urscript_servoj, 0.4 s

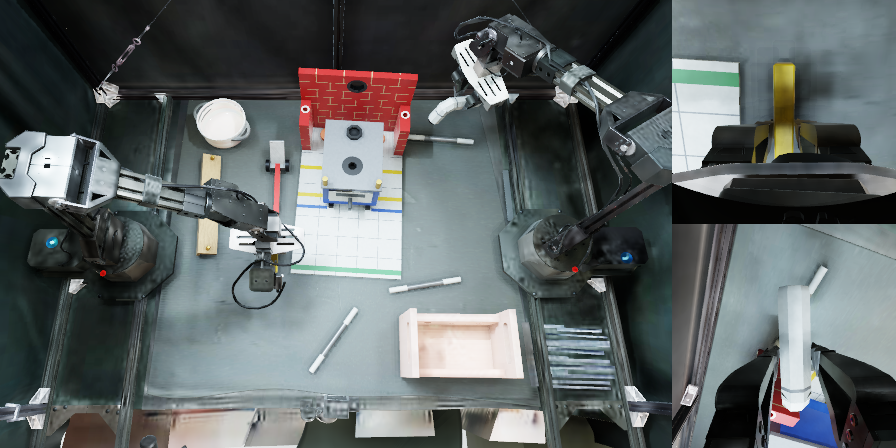R joints -60 2 14 0 72 98, 314 -277 144, 4 0 -100, -92 -39 -4, 26. L joints 1 7 34 0 49 90, 14 144 16, 0 0 -100, 0 100 0, 16. Camera -256 16 965, 33 -1 -95, -1 -100 1
servoj([-1.0502, 0.0369, 0.2369, -0.0022, 1.2543, 1.7043]) # right
rq_move(150) # right
servoj([0.0214, 0.1240, 0.5931, 0.0052, 0.8513, 1.5721]) # left
rq_move(190) # left

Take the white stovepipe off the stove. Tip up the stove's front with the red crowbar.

servoj([-1.2055, 0.2155, 0.2268, 0.0431, 1.1252, 1.8894]) # right
rq_move(255) # right
rq_move(255) # left
